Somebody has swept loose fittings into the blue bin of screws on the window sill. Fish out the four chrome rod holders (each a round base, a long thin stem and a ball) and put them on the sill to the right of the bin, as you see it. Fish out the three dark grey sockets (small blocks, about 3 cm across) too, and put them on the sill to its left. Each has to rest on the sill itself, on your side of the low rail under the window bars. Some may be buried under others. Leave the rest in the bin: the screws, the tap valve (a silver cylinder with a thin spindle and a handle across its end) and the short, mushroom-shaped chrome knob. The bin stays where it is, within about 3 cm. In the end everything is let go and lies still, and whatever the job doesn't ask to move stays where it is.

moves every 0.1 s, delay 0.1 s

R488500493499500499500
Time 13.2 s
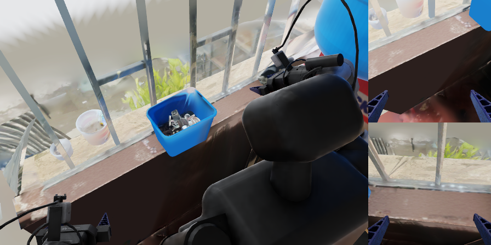C552 R575672436446556563576501565104e641675361 L436676310497559581600498504104e484634208

R476500487497501498500
R460498478495500496484
R451498472493501494484e485466540
R450497472493500493469e479458544
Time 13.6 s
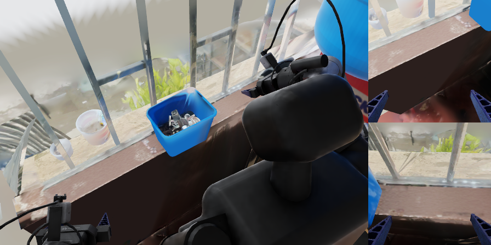C552 R563672429450562560578503562093e636671369 L436676310497559581600498504104e484634208

R455500474493500491476
R456499476492501492468
R456498477492501493478e454463529
R455498476491502493484e458450525
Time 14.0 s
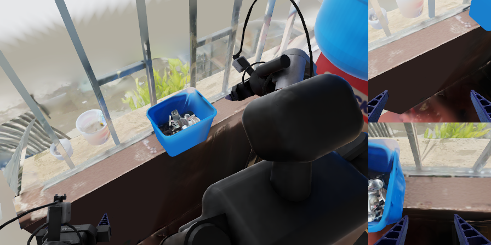C552 R544672418458574552580503560052e620656385 L436676310497559581600498504104e484634208

R456498477491502491493
R451498474492502491500
R447498472491503491500e437458501
R452498475493503492500e443465494
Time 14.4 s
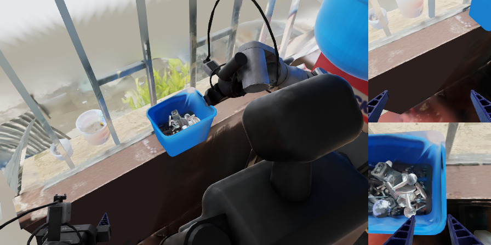C552 R524671406469586541582502557041e599639391 L436676310497559581600498504104e484634208

R458497480495503494500
R469499484496502496500
R478499489498501498500
R490500495e493486496
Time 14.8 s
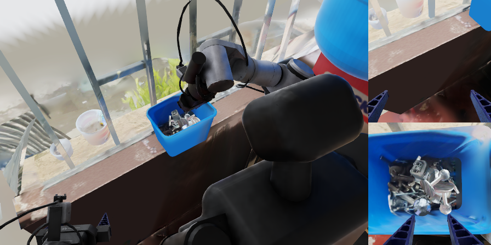C552 R507671398476590536584500555041e579629388 L436676310497559581600498504104e484634208

R498500499e501488500
R502499503
hold
hold
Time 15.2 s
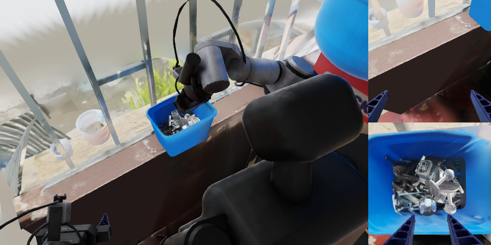C552 R506670397477591535584500555041e578627387 L436676310497559581600498504104e484634208

R507510505497500496484
R514521510493498492484
R519533513489497487491
R519538514487497484500e492498496
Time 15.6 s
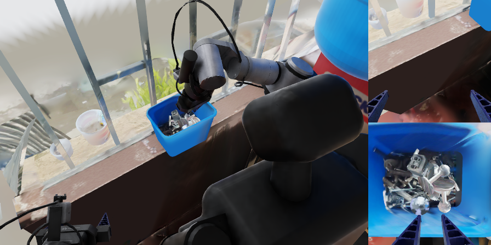C552 R509676400484594529582497558026e578628387 L436676310497559581600498504104e484634208

R512533510491498488500e493495497
R506523510497500495500
R502512503
R502504500
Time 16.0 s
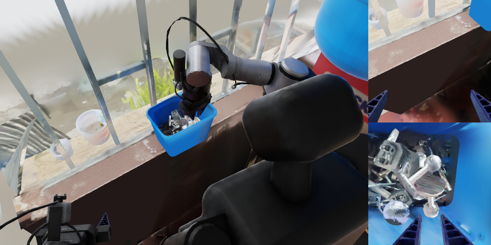C552 R514688403496598518579492560026e576628386 L436676310497559581600498504104e484634208

hold
hold
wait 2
R500504501498503499500
R500509501496505499500
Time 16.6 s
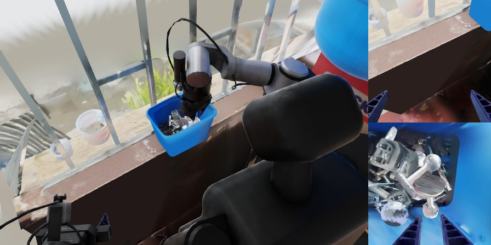C552 R514689403496598517580493560026e576628386 L436676310497559581600498504104e484634208

R500510501495506499500
R500506500497504499500e498491499
R500506500e501489500
R501507505
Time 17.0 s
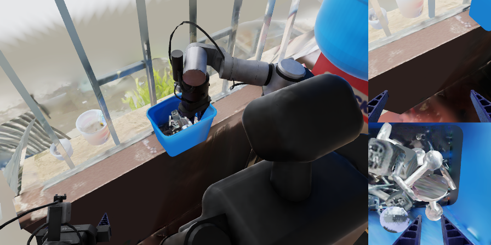C552 R514692403498599512583495555026e574628386 L436676310497559581600498504104e484634208

R501510502
R501510501
R500511501
R500511501e500496500
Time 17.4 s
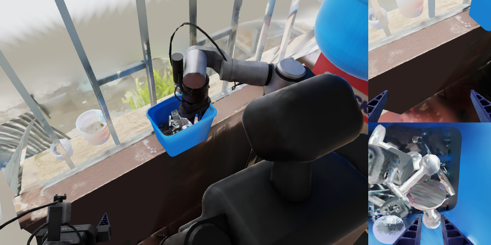C552 R514695404499599512583494555026e574628386 L436676310497559581600498504104e484634208

R500510501e501495500
R501508504
R500508502
R500505500500499500475
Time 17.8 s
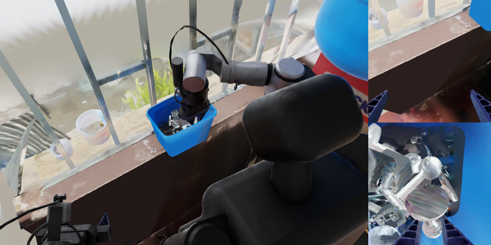C552 R514699404499599512583494555025e574627386 L436676310497559581600498504104e484634208

R500502500500499500475
R500501500500500500489
R500501500500500500492
R500501500500500500492
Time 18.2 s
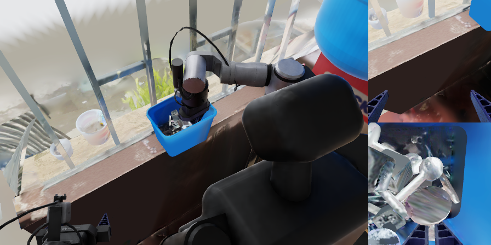C552 R514700404498599512583494555009e574628386 L436676310497559581600498504104e484634208

R500500500500500500492
R500500500
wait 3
R500493501
R499486503
R499472505
R498461507501501501492
R500457504
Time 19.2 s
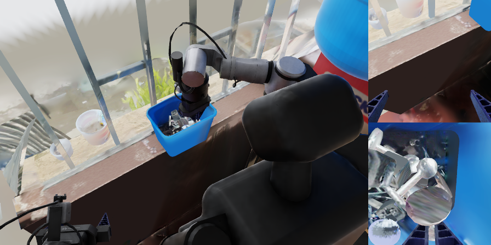C552 R514692406499599512583494555009e574624385 L436676310497559581600498504104e484634208

R503457500501501502492
R505463497e510473498
R506470494501500502492e510474498
R504484498
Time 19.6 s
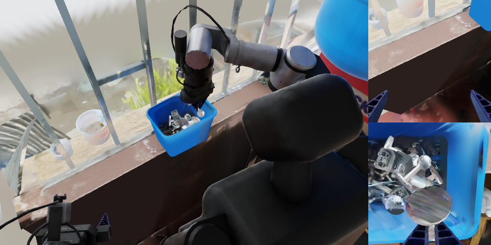C552 R516677405497599513584495554009e576615384 L436676310497559581600498504104e484634208

R500495499
R500499500
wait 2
R509494510501505502492
R519490521501510505492
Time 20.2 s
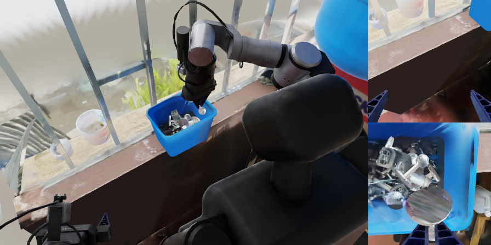C552 R517674406496599514585495553009e579612385 L436676310497559581600498504104e484634208

R531493533500518510492
R537498539500525513492
R534514538497528513492
R525528532494528513492
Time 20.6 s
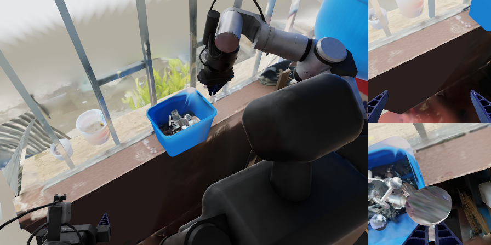C552 R530672420486597517596509525009e596613389 L436676310497559581600498504104e484634208

R515542525490528510492
R506548519487528509492
R499556514485527506492
R496561511484526504492
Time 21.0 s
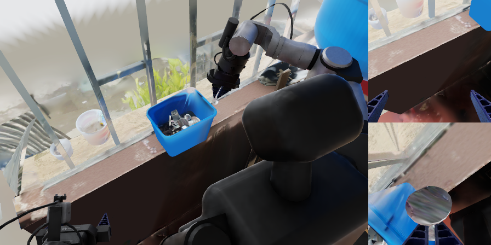C552 R534690430477597510595524481009e604623391 L436676310497559581600498504104e484634208

R493560506489517502492
R494557505495508500492
R494543502498503500492
R498532501
